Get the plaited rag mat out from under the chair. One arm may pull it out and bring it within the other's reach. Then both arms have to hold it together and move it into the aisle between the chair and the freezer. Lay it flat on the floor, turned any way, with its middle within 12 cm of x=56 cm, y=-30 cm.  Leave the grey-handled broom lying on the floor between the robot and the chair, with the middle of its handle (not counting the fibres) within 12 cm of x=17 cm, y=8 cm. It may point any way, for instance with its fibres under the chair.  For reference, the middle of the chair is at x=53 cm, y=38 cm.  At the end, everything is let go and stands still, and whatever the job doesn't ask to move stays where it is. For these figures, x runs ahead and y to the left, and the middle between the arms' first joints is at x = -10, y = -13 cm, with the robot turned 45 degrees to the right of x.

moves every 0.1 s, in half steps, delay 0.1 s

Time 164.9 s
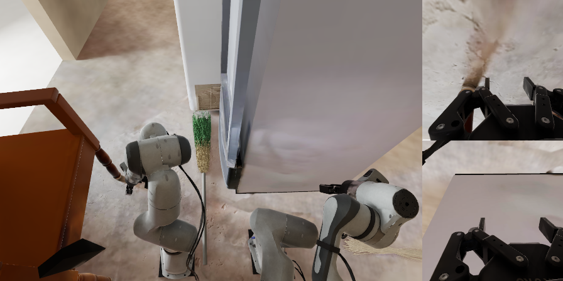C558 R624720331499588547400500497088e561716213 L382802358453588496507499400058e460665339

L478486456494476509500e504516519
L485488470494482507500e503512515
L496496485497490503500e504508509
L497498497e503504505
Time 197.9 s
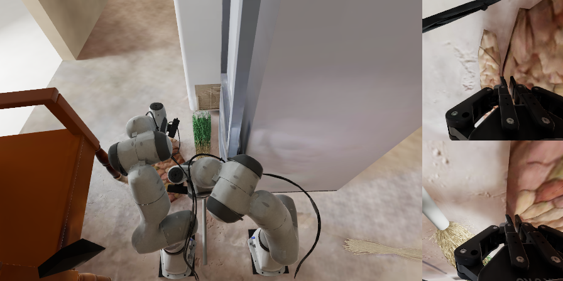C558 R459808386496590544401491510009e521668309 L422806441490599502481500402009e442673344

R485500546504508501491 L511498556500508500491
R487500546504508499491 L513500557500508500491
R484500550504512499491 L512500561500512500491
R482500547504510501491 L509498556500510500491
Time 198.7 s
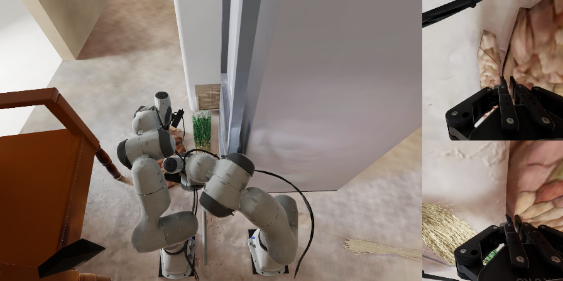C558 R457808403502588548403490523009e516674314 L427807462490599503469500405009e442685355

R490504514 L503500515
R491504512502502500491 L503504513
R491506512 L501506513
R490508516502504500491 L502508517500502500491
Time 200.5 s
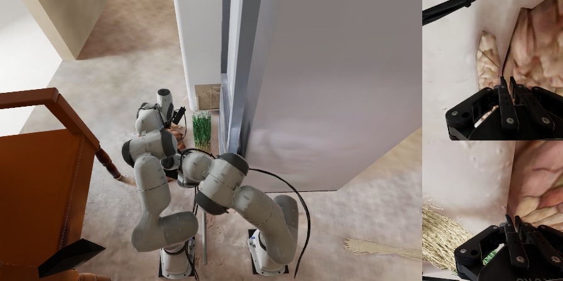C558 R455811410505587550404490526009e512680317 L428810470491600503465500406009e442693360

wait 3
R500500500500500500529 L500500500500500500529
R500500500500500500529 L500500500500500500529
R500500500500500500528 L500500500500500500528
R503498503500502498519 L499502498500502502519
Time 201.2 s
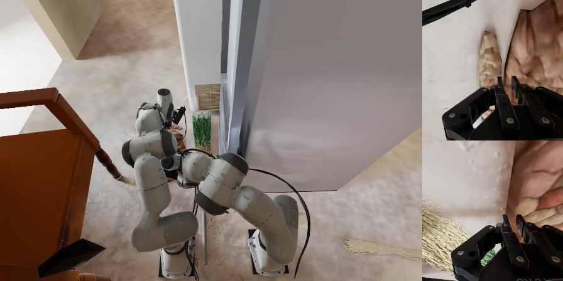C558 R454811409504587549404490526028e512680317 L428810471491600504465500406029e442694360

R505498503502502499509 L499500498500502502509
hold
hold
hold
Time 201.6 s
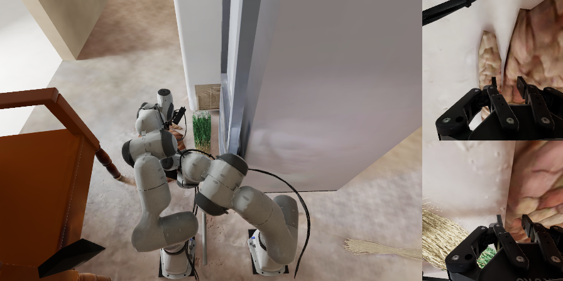C558 R454811409505587550404490527038e512680317 L428810470490599504465500406038e442694360

R503498503
hold
hold
hold
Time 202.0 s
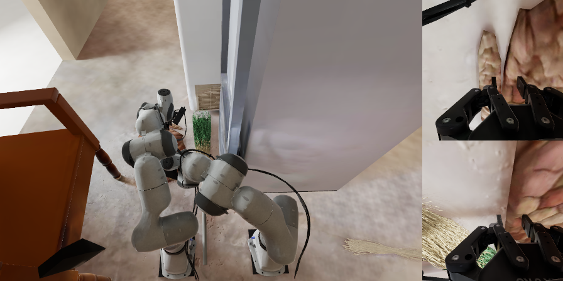C558 R455811410505586550404490527038e513679316 L428810470490599504465500406038e442692359

R513468470498496501500 L502462484500504500500
R527438441495492503500 L505422470500508500500
R539444423491490502500 L508426457499512498500
R539474431491490502500 L511464453499516498500
R533502442493490502500 L512500460499518498500
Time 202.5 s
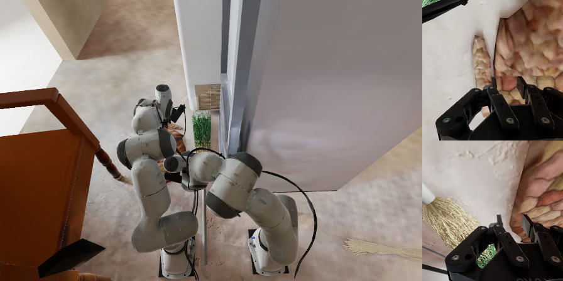C558 R460802398501588547403490522038e522668312 L429797464490599504458499409038e443682353

R519500457495492503500 L509498473500512498500
R522488454496492501500 L507478471500512500500
R525488448496490501500 L509480465500516500500
R535490434493488502500 L511484455500518498500
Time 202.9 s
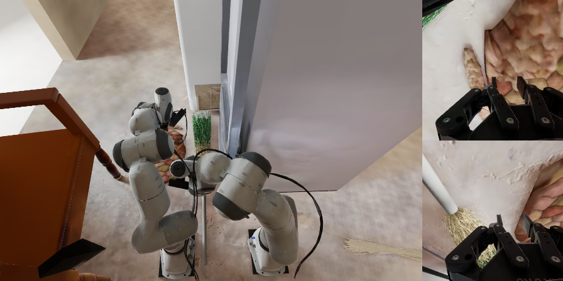C558 R465801388497590543402489516038e528663309 L431795458491600504448499415038e442677348

R525492455495492503500 L507488471500512498500
R522486460493494502500 L507486471500512498500
R522484450494492501500 L512484466500518498500
R531478433491490502500 L515480454500518498500
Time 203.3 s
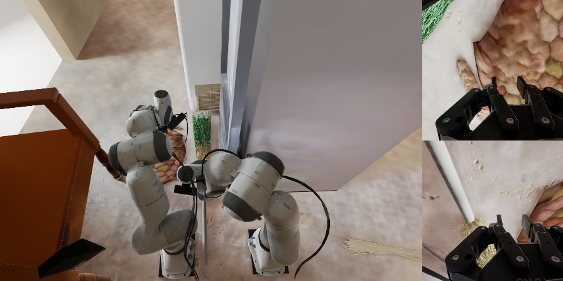C558 R470799377493592539401488510038e536658307 L433792451492600505439500421038e442671342

R524482459494494501500 L508484467500512500500
R518468476492496498500 L513488470499514498500
R514450477491498494500 L521490464497518495500
R517432463487498495500 L522484450497520495500
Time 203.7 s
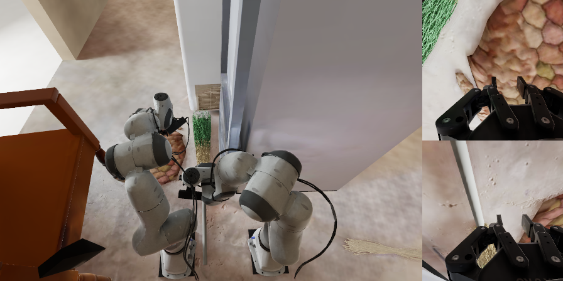C558 R474794368491594533401488506038e547653306 L435789443494600505430499429038e443665336

R514456475491498496500 L514486466499512498500
R505460495491502494500 L522492470497512495500
R499450506492506492500 L527496465494518492500
R495422505488506491500 L532492452492520492500
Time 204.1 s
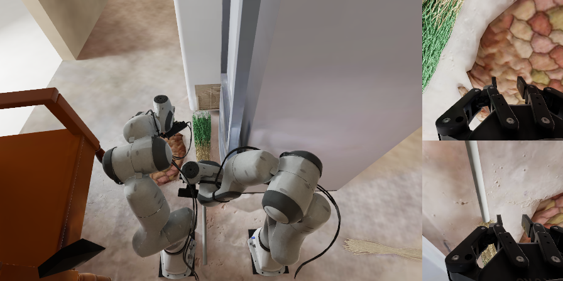C558 R477783365495596527401492508038e561650304 L440787435497600504422500438038e445661331

R502444500491502494500 L521488466495514495500
R508454492493506494500 L528496470495514495500
R512450482491514494500 L536502463492518492500
R515426479489516495500 L544500453488518489500
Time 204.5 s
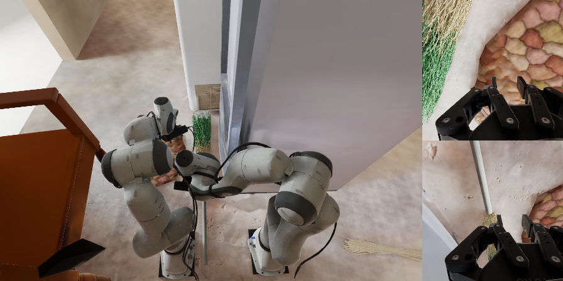C558 R478770364502598521401498515038e569649303 L447787426502600498414501450038e447658326

R511446488492510498500 L528494470494512492500
R523472475496514499500 L529500474492510492507
R533478457496520501500 L539506468490514489507
R542460446493522502500 L550508463486518488505
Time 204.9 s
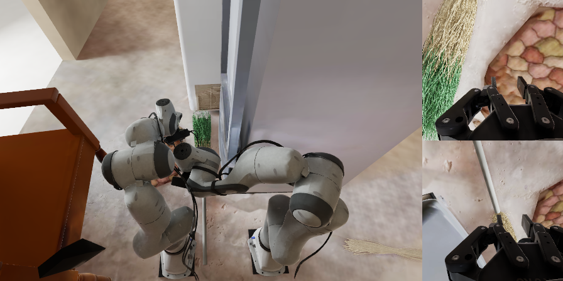C558 R481762360504599517403500525038e577649302 L452787420507599492410503457042e448657324

R533468467495514503500 L530502477492512492500
R529484466498514501500 L531502475492510492500
R532490454498520501500 L538504470490514489500
R543478441497522505500 L549506460486516488500
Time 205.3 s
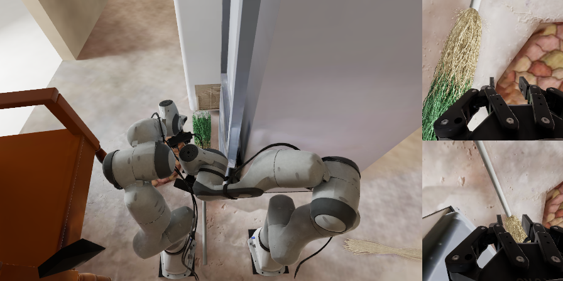C558 R489757350505599513408499540038e591651299 L462788412513597482406507468044e449657324

R534478461499514506500 L532502477492510492500
R534486463499514504500 L532504477492510492505
R536488455498520501500 L540508471488516489505
R545478443497522503500 L550508463486518488505
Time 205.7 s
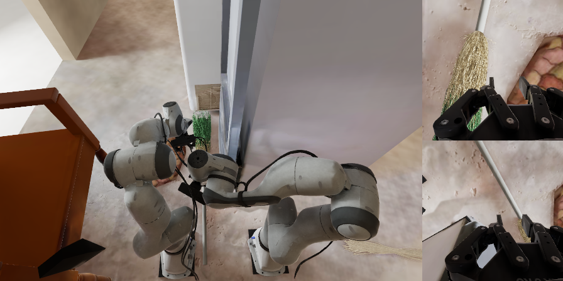C558 R496753342503599511414497551038e602655295 L468789407517595475404510475047e449657325

R535482459497514503500 L534504479492510492500
R532486460497514503500 L532502477492510492500
R534486455497520503500 L541504469488514489500
R542478444499522506500 L548508464486516488500
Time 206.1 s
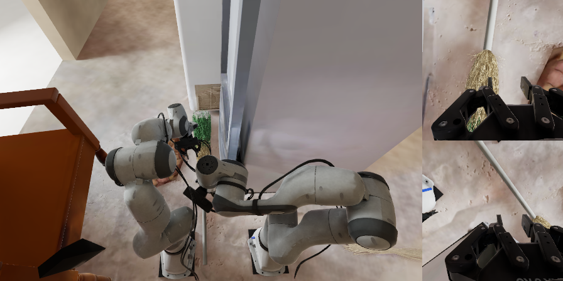C558 R503750333502600509422496562038e614660291 L476790400520592466403515484050e449658326

R537484460499516504500 L534504479492512492500
R528490470498512501500 L525502483493508494505
R519490472498512501500 L525500483493508494505
R522488470498510501500 L527502484493508494500
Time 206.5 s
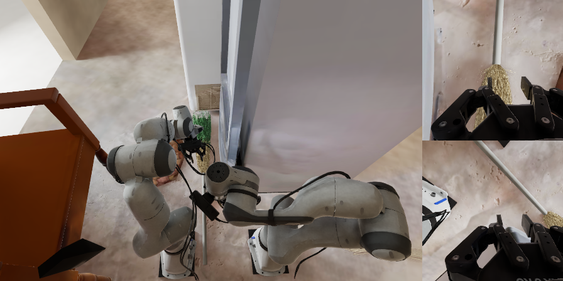C558 R510747325500600508430494571038e624668286 L482791394521588458402519491053e449659328

R523492475500508502500 L521502489495506495500
R514494483500506502500 L514500491495506495500
R510494486500506502500 L514500493495506495500
R512494486 L514500495497504497500
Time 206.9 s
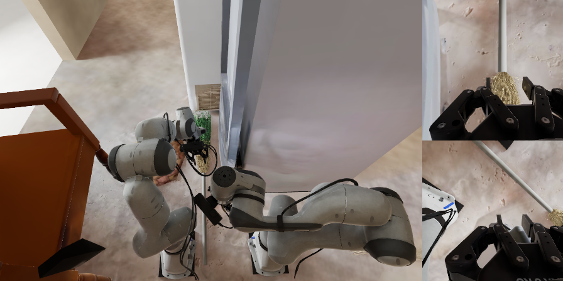C558 R513745320499600508434494575038e629673284 L486792391522586454403522495055e449660330

R512494486498504501500 L511500497497502497500
R510494486498506501500 L512500495497504497500
R509496488 L512500495497504497500
R506498491 L511500498
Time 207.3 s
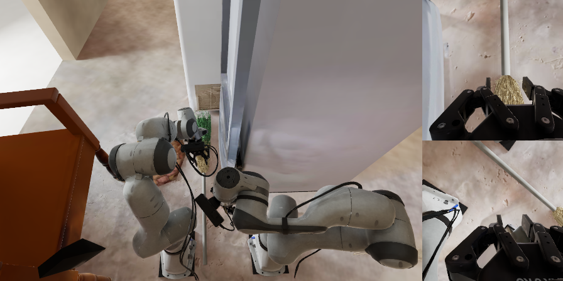C558 R515744318498600507437494577038e632676283 L488793390522585451403524496055e449661331

R503498495 L504498501
R502498499
hold
hold
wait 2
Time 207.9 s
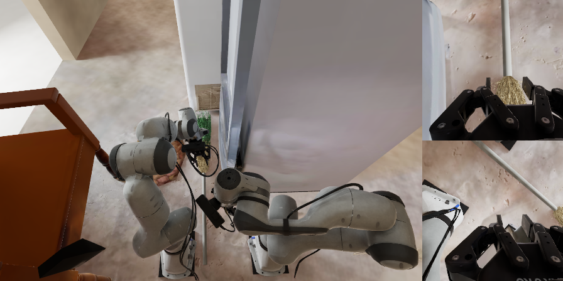C558 R516744317498600507437494578038e632677282 L489792390522584451403524497055e449661331

hold
hold
hold
hold
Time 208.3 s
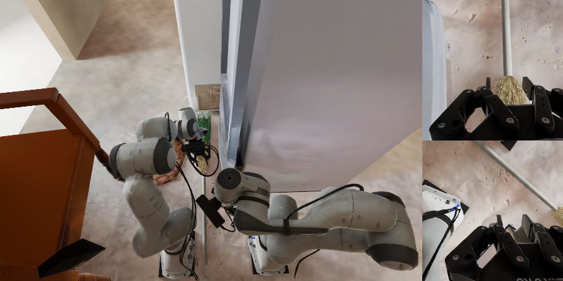C558 R516744317498600507437494578038e632677282 L489792390523584451403524497055e449661331

hold
L503524480
L505546462
L504556458
L502544467
L502532476
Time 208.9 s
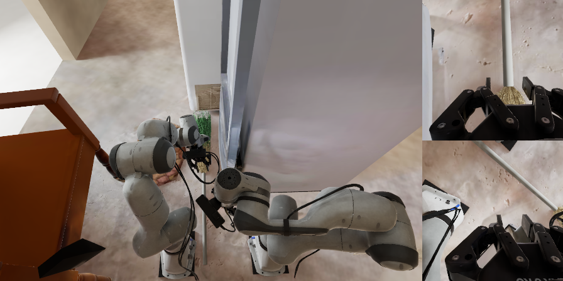C558 R516744317498600507437494577038e632677282 L490801382523584450403524497055e448662333

L501530478
L500528482
L498518489
L498514491
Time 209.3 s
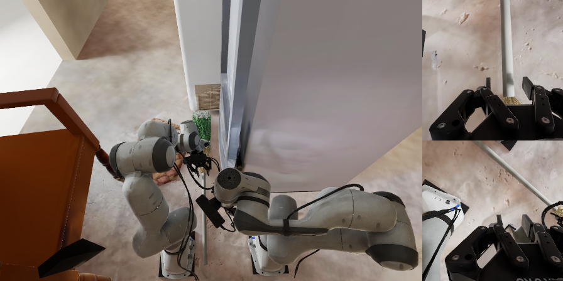C558 R516744317498600507437494577038e632677282 L490806378523584451403524497055e448663334

L500514492
L500516492
L499516494
L498514493
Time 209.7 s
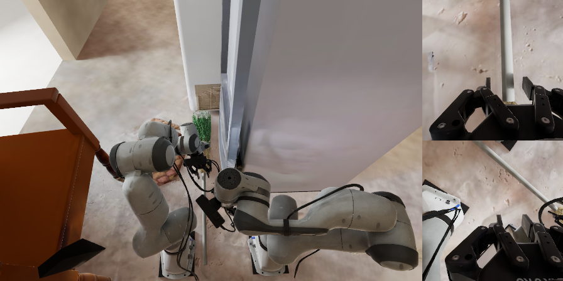C558 R516744317498600507437494577038e632677282 L490809377523584451403524497055e447663334

L498514491
L499510494
L499506498500500498460
L498502500500500498460
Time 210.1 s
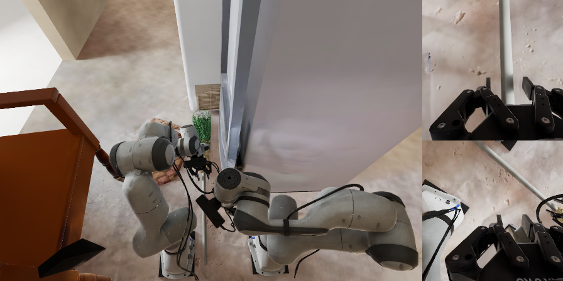C558 R516744317498600507437494577038e632677282 L490811375523584451403524497054e447664335

L498502500500500500460
L500500500500500500460
L500500500500500500468
L500500500500500500478
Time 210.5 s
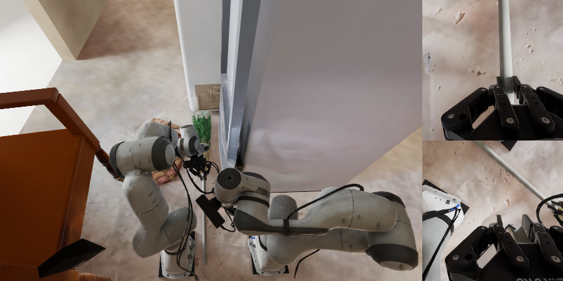C558 R516744317498600507437494577038e632677282 L490811375523584451403525497022e447664335

L500500500500500500479
L500500500500500500479
hold
hold
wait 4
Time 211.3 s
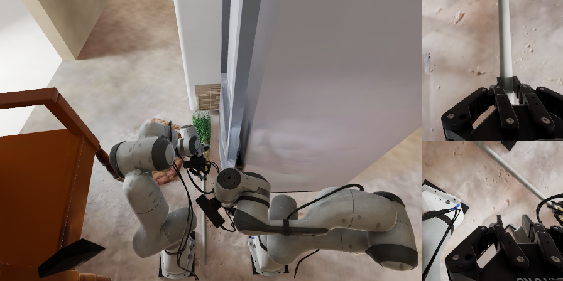C558 R516744317498600506437494577038e632677282 L490811375523584450403525497022e447663334

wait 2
L493454496510498500490
L484410490518496502490
L456398477520484503490
L440422469514476501490
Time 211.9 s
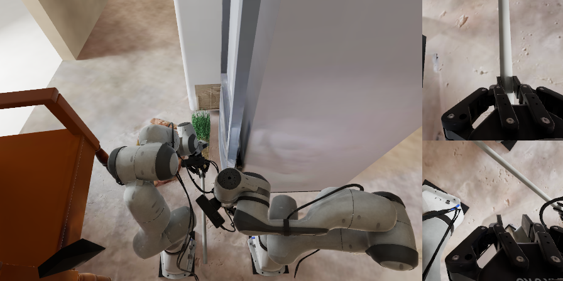C558 R516744317498600506437494577038e632677282 L487796374523589460403523494022e454656320

L429468481507470496490
L429488487501470496490
L452500493501478496490
L449496492500480498490
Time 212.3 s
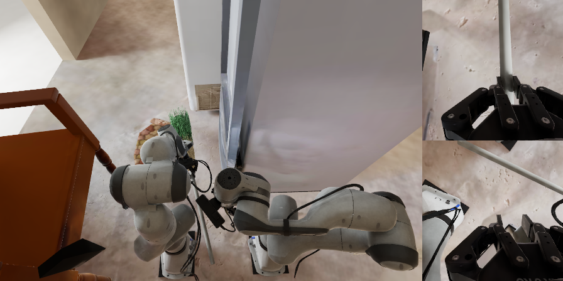C558 R516744317498600506437494577038e632677282 L474792371533589468406526477022e462650305

L441490488502474499490
L445492489500478498490
L448494487500478498490
L445494489500474498490
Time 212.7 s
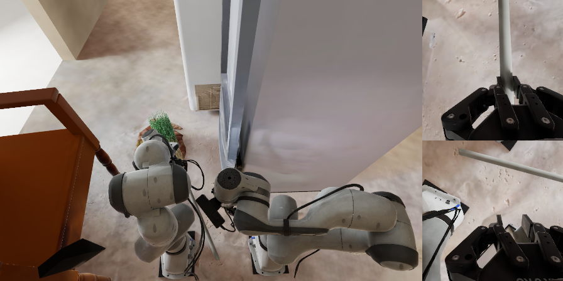C558 R516744317498600506437494577038e632677282 L463791370539589475412528461022e463649302

L445494489502478499490
L446492501500484498490
L449490523498484500490
L440488527498482500490
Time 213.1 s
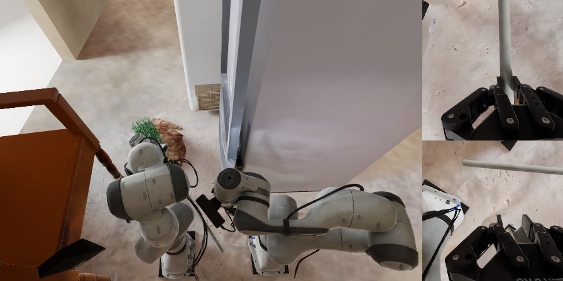C558 R516744317498600506437494577038e632677282 L452789370543589483419529448022e461649301

L454494536498496501490
L476494556497508503490
L484492574497510505490
L486496542496506501490
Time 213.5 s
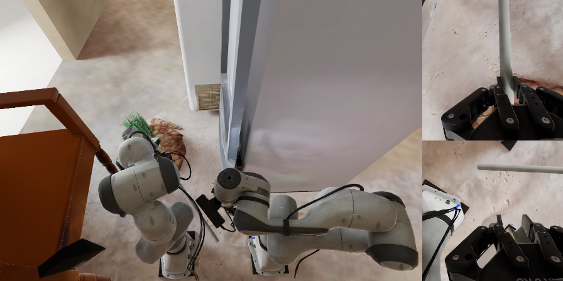C558 R516744317498600506437494577038e632677282 L444787382542589483419528448022e453651307

L485496537497508503490
L486494550497510503490
L484490574497512505490
L489498545496508501490
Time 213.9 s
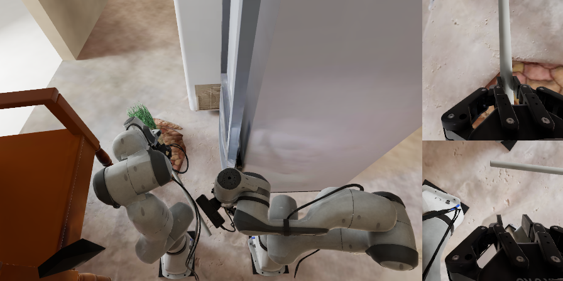C558 R516744317498600506437494577038e632677282 L442786391539590480416526452022e447653313

L486496540497508503490
L486492550497510505490
L484490574497512505490
L490498549496508501490
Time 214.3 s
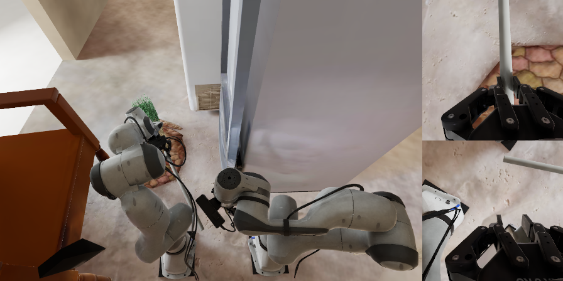C558 R516744317498600506437494577038e632677282 L439784404535590475412523459022e440657321

L486498542498508501490
L484492550499512506490
L482488574497514505490
L489496547495506503490
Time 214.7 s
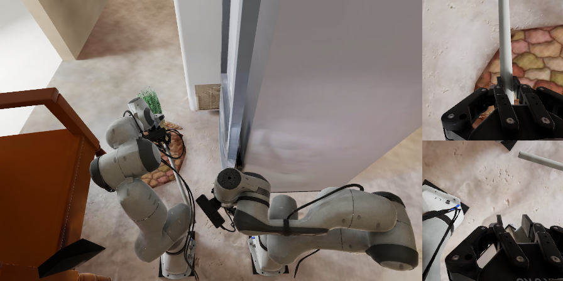C558 R516744317498600506437494577038e632677282 L437783413531591472408521466022e436662328

L476498541497510503490
L466496547499518506490
L469492560496520507490
L461504515494520507490
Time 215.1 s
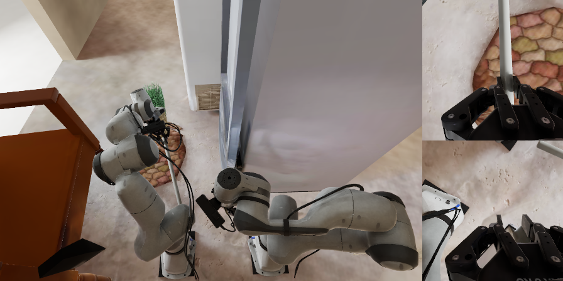C558 R516744317498600506437494577038e632677282 L433782423526591468405518475022e432668335

L447510464496522507490
L448506452499516506490
L464506452501510504490
L476510445501510502490
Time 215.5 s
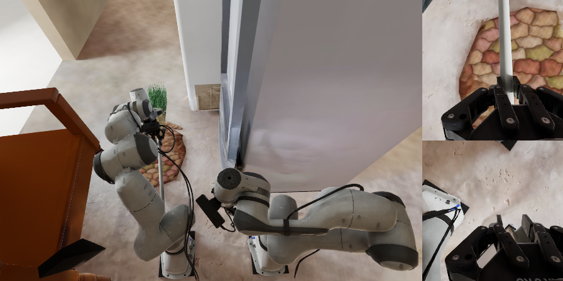C558 R516744317498600506437494577038e632677282 L423784418517591462402514488022e431669336

L474514430501510504490
L478506456501506502490
L488508458501506502490
L492512447499508504490
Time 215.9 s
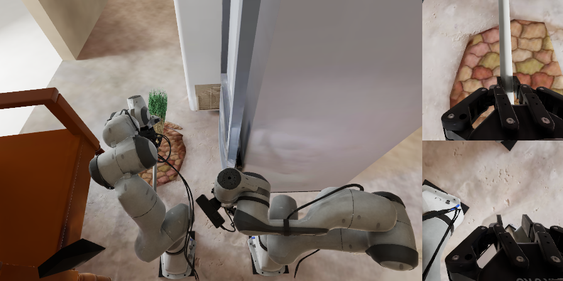C558 R516744317498600506437494577038e632677282 L419786407514591462401513494022e433665330

L488516423501510506490
L489508452501508502490
L500508459501508502490
L510512449499512504490
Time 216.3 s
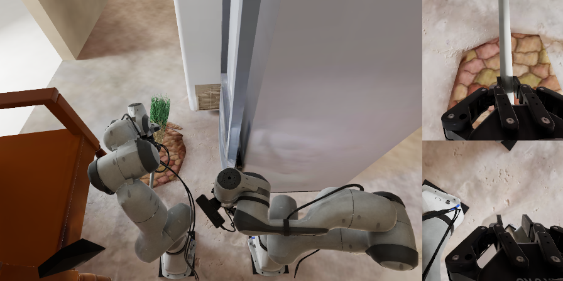C558 R516744317498600506437494577038e632677282 L418788396510591461401511500022e437659324

L516518428499514506490
L509510455501508504490
L513510462501508504490
L523514456499512504490
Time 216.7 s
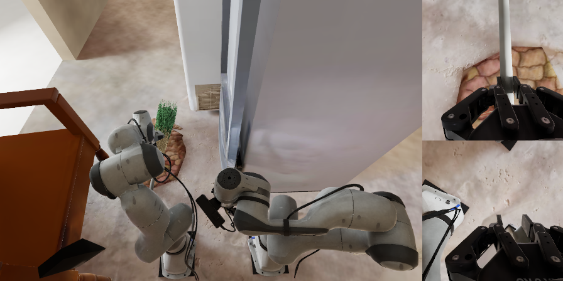C558 R516744317498600506437494577038e632677282 L421791385505591459401509508022e442656319

L538518435499514506490
L524508462501510504490
L524508469501510504490
L534512463499512506490
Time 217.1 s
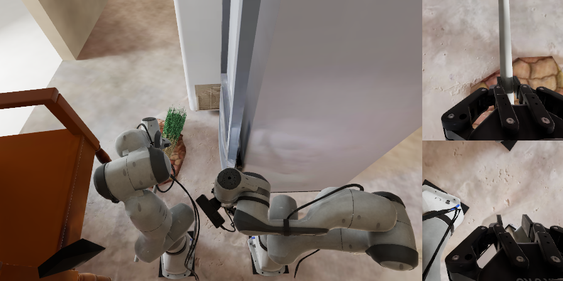C558 R516744317498600506437494577038e632677282 L427793376499591459401506516022e448653315

L550518446498514508490
L531508466501508506490
L526508471499508504490
L533514465497510503490
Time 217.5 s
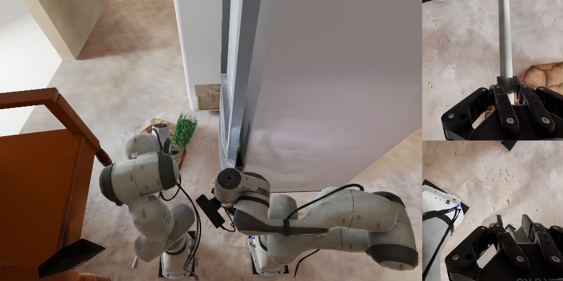C558 R516744317498600506437494577038e632677282 L435796368493590458403503524022e454652311

L552520449499514506490
L532508469501510504490
L523514475499508504490
L522522479497508503490
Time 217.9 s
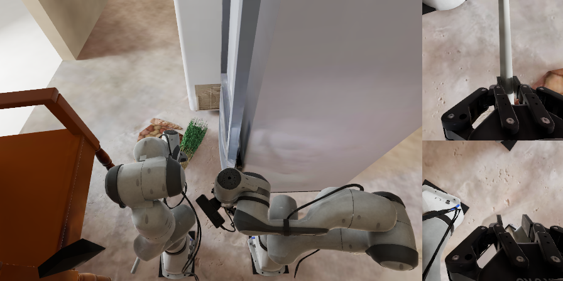C558 R516744317498600506437494577038e632677282 L443799360487590457405501532022e458651308

L531530473497510503490
L524520479499508504490
L509518488
L505522495497504503490
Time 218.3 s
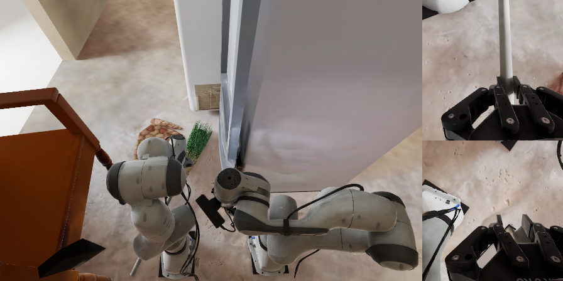C558 R516744317498600506437494577038e632677282 L448803356483588457407500537022e458651310

L507524498
L506518499498502501490
L504512499498502501490
L503514497
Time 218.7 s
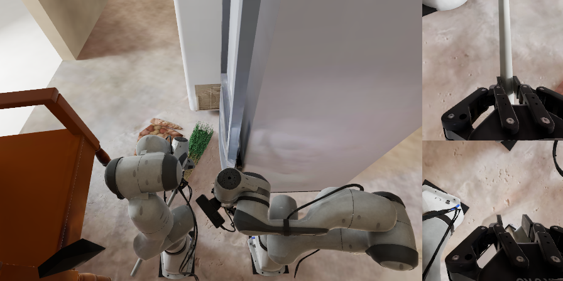C558 R516744317498600506437494577038e632677282 L450807355482588456408500538022e455653314

L505516497498504501490
L502514499
L500508500
hold
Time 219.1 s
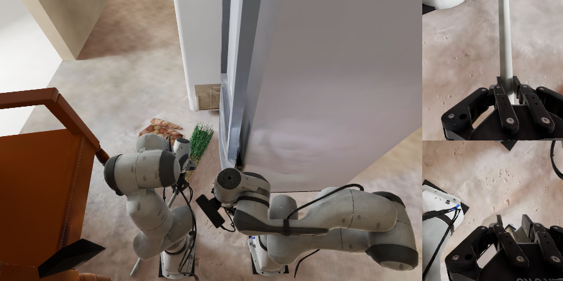C558 R516744317498600506437494577038e632677282 L451810355481587455408500540022e453654317

hold
hold
L500502500500500502524
L500502500500500502524
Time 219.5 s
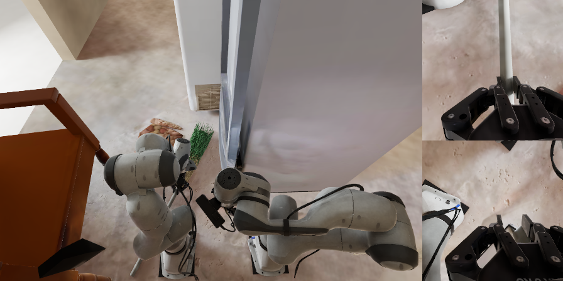C558 R516744317498600506437494577038e632677282 L451810355480587455408500540022e453654317

L500500500498500500524
L500500500498500500516
L500500500500500500506
hold
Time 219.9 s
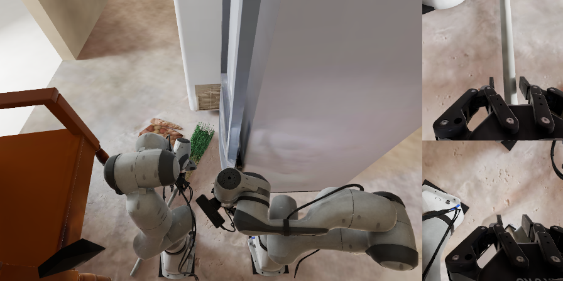C558 R516744317498600506437494577038e632677282 L451810355480587454408500540046e453654318

hold
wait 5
L507470520
L515438541
L520416552
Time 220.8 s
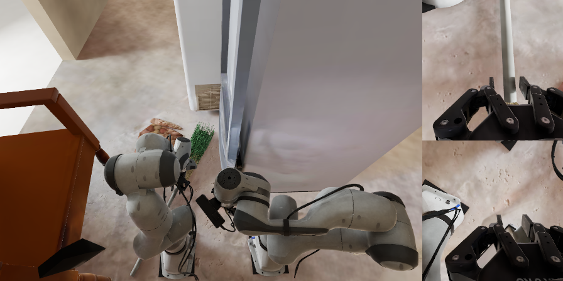C558 R516744317498600506437494577038e632677282 L452804359480587455408499540046e455653315

L521420548
L520432546
L517430547
L512456528
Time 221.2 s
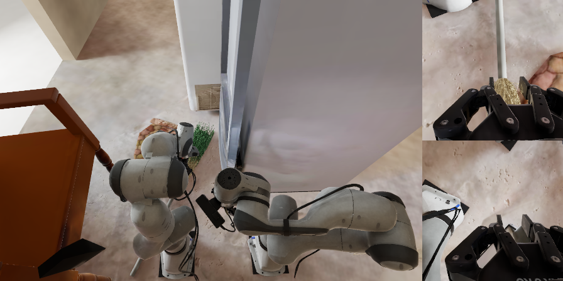C558 R516744317498600506437494577038e632677282 L455791368479587455408499540046e460651310

L507486506
L501508494
L500504500
hold
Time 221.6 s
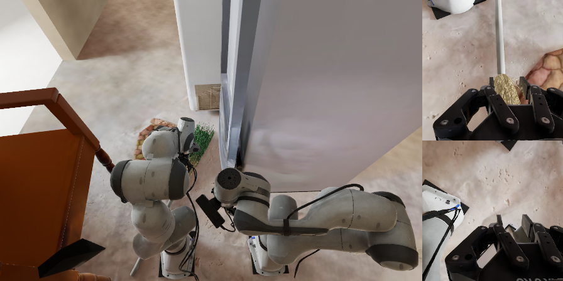C558 R516744317498600506437494577038e632677282 L456787370479587455408499540046e461651309

hold
hold
hold
hold
